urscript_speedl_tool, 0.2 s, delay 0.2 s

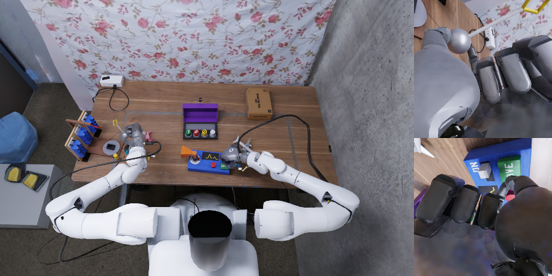R 123 1228 523, 1 100 0, 52 0 -85, 0, tips -48 -160 222, -50 -164 224, -21 -142 134, -1 -145 130, 17 -145 120. L -404 1148 653, -92 29 28, 24 -15 96, 33, tips -77 146 216, -79 194 217, -35 150 115, -16 152 116, 7 158 113. Camera 1306, 2 87 49, 100 -2 0

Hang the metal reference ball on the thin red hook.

speedl(in_tool([0.000, 0.000, 0.000, 0.00, 0.00, 0.00]), a=5) # right
rq_move(255) # right
set_thumb([0.000, 0.000, 0.000]) # right
set_index([0.000, 0.000, 0.000]) # right
set_middle([0.000, 0.000, 0.000]) # right
set_ring([0.000, 0.000, 0.000]) # right
set_little([0.000, 0.000, 0.000]) # right
speedl(in_tool([0.001, -0.041, 0.055, -0.05, 0.22, 0.01]), a=5) # left
rq_move(255) # left
set_thumb([0.000, 0.000, 0.000]) # left
set_index([0.000, 0.000, 0.000]) # left
set_middle([0.000, 0.000, 0.000]) # left
set_ring([0.000, 0.000, 0.000]) # left
set_little([0.000, 0.000, 0.000]) # left
